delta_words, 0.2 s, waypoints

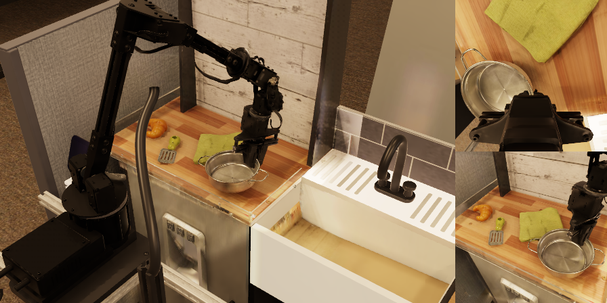R 39 627 859, -14 98 -10, 82 17 54, 6. Camera 673, -1 58 82, 100 1 0

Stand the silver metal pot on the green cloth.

R up 1 away 2 tipright 1 close 6
